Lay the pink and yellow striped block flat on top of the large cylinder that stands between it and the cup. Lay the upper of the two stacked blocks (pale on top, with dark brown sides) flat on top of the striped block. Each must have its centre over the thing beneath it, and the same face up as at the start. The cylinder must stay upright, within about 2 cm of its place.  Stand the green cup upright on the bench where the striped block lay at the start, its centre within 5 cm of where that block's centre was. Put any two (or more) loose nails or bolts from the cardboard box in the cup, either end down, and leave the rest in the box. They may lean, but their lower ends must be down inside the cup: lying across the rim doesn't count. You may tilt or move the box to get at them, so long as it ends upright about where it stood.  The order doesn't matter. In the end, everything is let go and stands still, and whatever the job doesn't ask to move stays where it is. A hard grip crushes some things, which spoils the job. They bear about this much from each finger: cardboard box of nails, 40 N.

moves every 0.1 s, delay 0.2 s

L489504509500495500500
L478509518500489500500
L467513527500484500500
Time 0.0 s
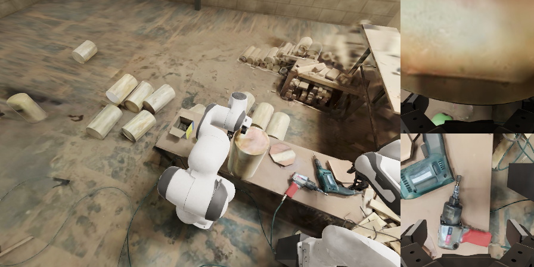C555 R686726329499600499460498408085e639639222 L542727394500600498459498409085e493639289

L471513524500487501500
L469515526500486501493
L469515528501485501493
L465516533501483502494
L472512526501487502500
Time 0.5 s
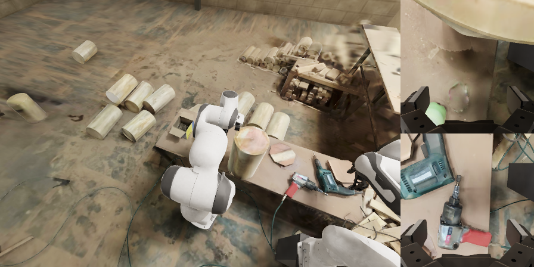C555 R686726329499600499460498408085e639639222 L532730401502600497474498403078e496637292

L471513527500486502500
L469514529500484502500
L464516533501482502500
L471513527501486501500
L470514527500486501493
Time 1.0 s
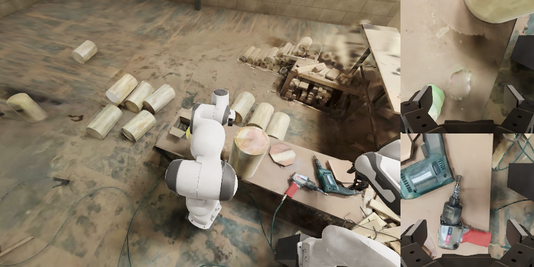C555 R686726329499600499460498408085e639639222 L521734410502600498493498400077e500634299

L468515529500485502493
L464516533500483502495
L471514527500487502500
L469515527500486502500
L467516529500485502500
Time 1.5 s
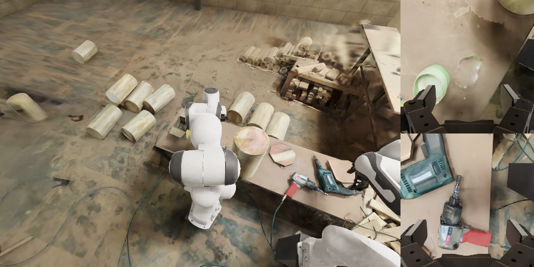C555 R686726329499600499460498408085e639639222 L511739419502600498511498401070e502632308

L463517532501483502500
L470514526500487502500
L468515527500486502493
L467515529500484502493
L463517533500482502494
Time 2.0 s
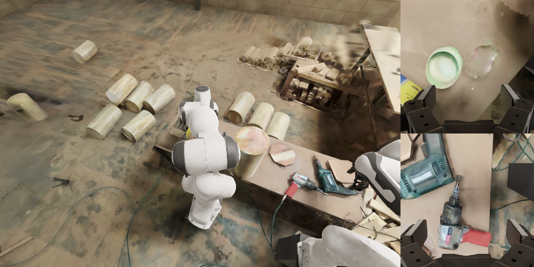C555 R686726329499600499460498408085e639639222 L500743427502600499527498404068e503631319

L471514527500486501500
L470516528500486501500
L469517530500485501500
L466518533501482500500
L473515527501486500500
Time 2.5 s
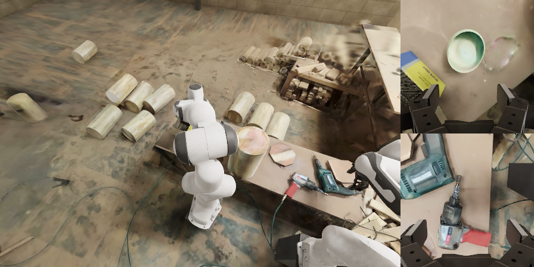C555 R686726329499600499460498408085e639639222 L489747435500600499543499410063e503632330

L472516528501485500492
L471516529500484500492
L467517533501482499494
L473515527501486499500
L471517529501485500500
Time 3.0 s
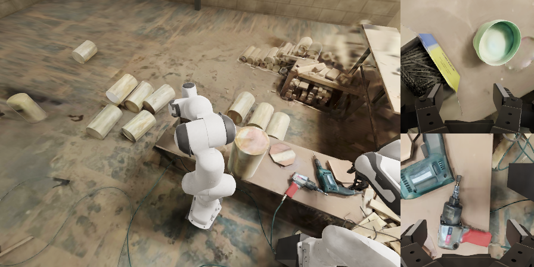C555 R686726329499600499460498408085e639639222 L479751444500600499559499419055e503634341

L469518530500484500500
L465518534501481500500
L472515528501486500500
L470517529501485500493
L469517530501484500493
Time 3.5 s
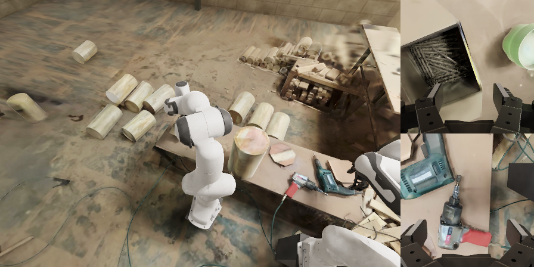C555 R686726329499600499460498408085e639639222 L468755452500600499573500431055e502638352

L467518532501483500495
L472516527500486500500
L475515525500487500500
L479513522500488499500
L481511520500489499500
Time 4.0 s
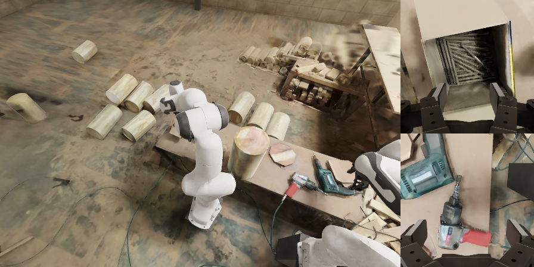C555 R686726329499600499460498408085e639639222 L458760460499600500583501444047e500643362

L483510517500491499500
L485509514499492499500
L488508511499493499500
L490507509499493499500
L491506508499494498500
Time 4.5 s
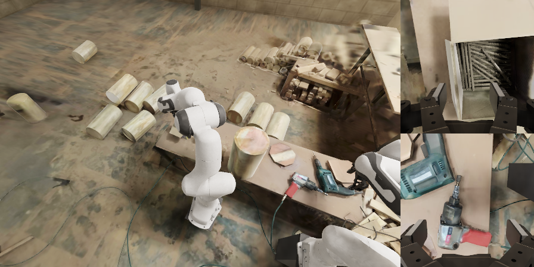C555 R686726329499600499460498408085e639639222 L452762466499600501588502452047e498647368

L492506507499494498500
L492506507498494498500
L494505505498495498500
L496504504498496498500
L498504502499497498500
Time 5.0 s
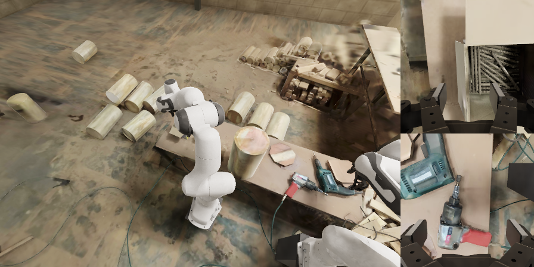C555 R686726329499600499460498408085e639639222 L450763468499600501590502456047e498649370

L499503501
L499503500
L499503500
L499502500
L499502500
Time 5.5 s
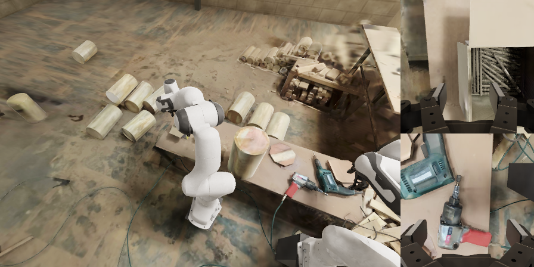C555 R686726329499600499460498408085e639639222 L449764469500600501591501458047e497650372

hold
hold
hold
hold
hold
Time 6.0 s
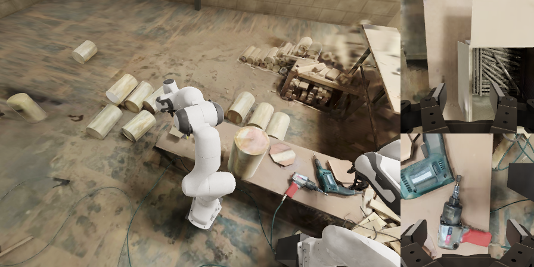C555 R686726329499600499460498408085e639639222 L449764469500600500591500459047e497651373

L500511498500501501500
L500520496
L500523496
L500525496501502501500
L499523498502502501500
L500520498503503501500
L500517499503503500500
L500513499503503500500
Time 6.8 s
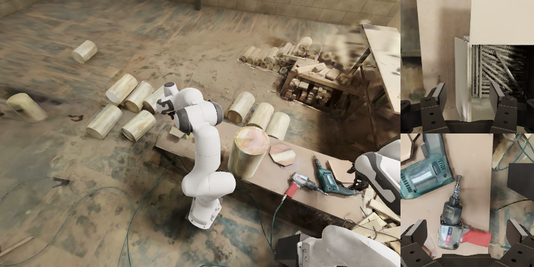C555 R686726329499600499460498408085e639639222 L449772467500600497591499459047e497653375

L501511500503503500500
L501511501504503501500
L501511502504503501500
L501512501503503501500
L502510501503503500500
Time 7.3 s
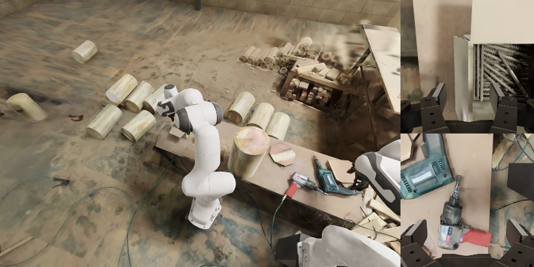C555 R686726329499600499460498408085e639639222 L449776467500600497591499459047e497655377

L501507501503503500500
L501504502504503500500
L501503502504503501500
L501502502504502501460
L501502501503502500460
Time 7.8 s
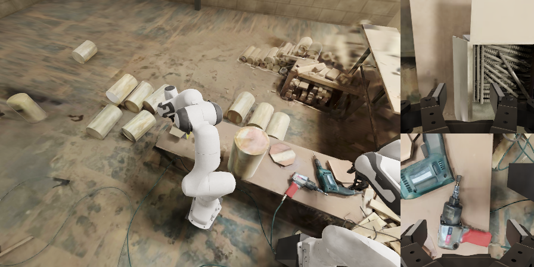C555 R686726329499600499460498408085e639639222 L449778467500600497591498459047e496655378

L502502499502502500460
L501501499502502500466
L501499499501501500475
L502498498500500500485
L503498498500500500487
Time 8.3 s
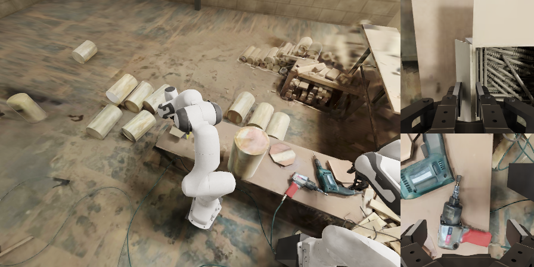C555 R686726329499600499460498408085e639639222 L448779468500600500590500457013e496655377

L503498498500500500487
L502498498500500500487
L502498498
L502498498
L502498498
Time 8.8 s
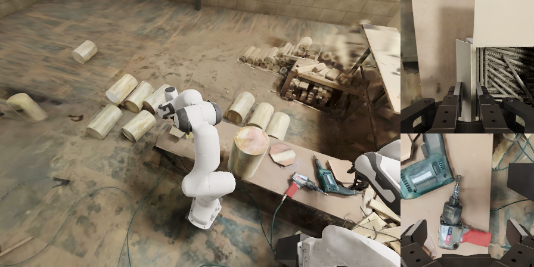C555 R686726329499600499460498408085e639639222 L448779468499600501590501457013e496655377

L501498499
hold
hold
hold
hold
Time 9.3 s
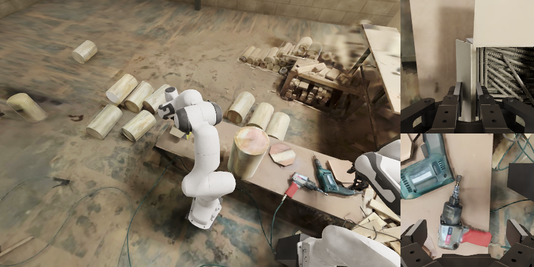C555 R686726329499600499460498408085e639639222 L449779467500600500590501457013e497654376

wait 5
L501489500499500504490
L501480500499500508490
L502474500500500513490
L503472499500499516490
L503473499501499518490
L503476499502499519490
L503479500503500519490
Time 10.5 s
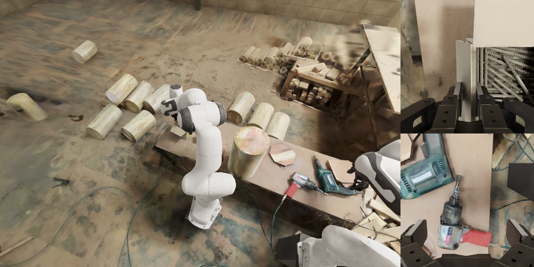C555 R686726329499600499460498408085e639639222 L451772467487599498589511456013e502652374

L503481501503500519490
L503481502503500519490
L503481503503500519490
L500486505503501514490
L498490505503501509490
